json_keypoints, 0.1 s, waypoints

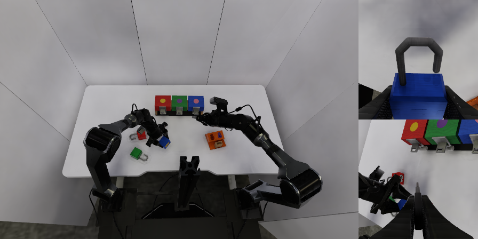R 296 -84 265, 46 62 -64, 24 -78 -58, 7. L 262 87 81, -18 -41 -89, 78 -61 12, 48. Camera -140 27 1003, 50 -2 -86, -1 -100 2
{"right": {"points": [240.6, -158.3, 342.1, 292.3, -73.8, 273.1, 298.7, -94.6, 257.6]}, "left": {"points": [283.9, 137.0, 187.8, 288.9, 66.5, 85.1, 235.6, 107.9, 76.6]}}

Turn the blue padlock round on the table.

{"right": {"points": [237.6, -160.1, 345.7, 291.0, -79.2, 274.3, 295.8, -94.9, 262.9]}, "left": {"points": [276.5, 144.4, 144.5, 258.5, 105.2, 31.9, 240.3, 122.2, 31.6]}}
